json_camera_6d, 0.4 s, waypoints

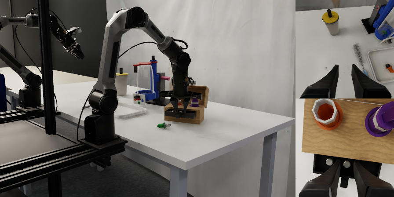R 132 49 1218, 6 90 43, 96 6 -26, 25. L -341 -216 1531, 52 65 56, 59 19 -78, 25. Camera 349, 0 -98 -20
{"right": {"position": [0.132, 0.049, 1.218], "rotation": [0.258, -0.430, 0.865, 0.964, 0.061, -0.257], "gripper": 0.025}, "left": {"position": [-0.341, -0.216, 1.531], "rotation": [0.612, -0.739, 0.282, 0.594, 0.194, -0.781], "gripper": 0.025}}

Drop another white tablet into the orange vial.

{"right": {"position": [0.131, 0.047, 1.218], "rotation": [0.257, -0.434, 0.863, 0.964, 0.058, -0.258], "gripper": 0.020}, "left": {"position": [-0.340, -0.216, 1.531], "rotation": [0.612, -0.738, 0.282, 0.593, 0.193, -0.782], "gripper": 0.026}}
